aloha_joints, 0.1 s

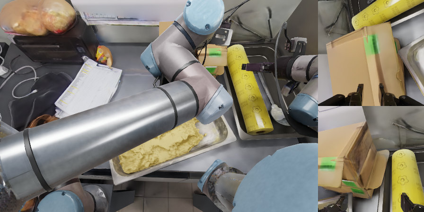R joints 49 -99 131 -139 -47 139, 521 -330 234, 60 37 -71, 23 -93 -29, 87. L joints 34 -81 100 -135 -66 -128, 557 -98 305, 56 -10 -82, -80 15 -57, 28. Camera 81 2 769, 43 4 -90, 4 -100 -3
[0.600, -1.420, 1.737, -2.351, -1.158, -2.243, 0.32, 0.853, -1.726, 2.290, -2.434, -0.826, 2.419, 1.00]

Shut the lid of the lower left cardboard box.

[0.585, -1.444, 1.755, -2.338, -1.153, -2.258, 0.39, 0.853, -1.726, 2.290, -2.434, -0.826, 2.419, 1.00]
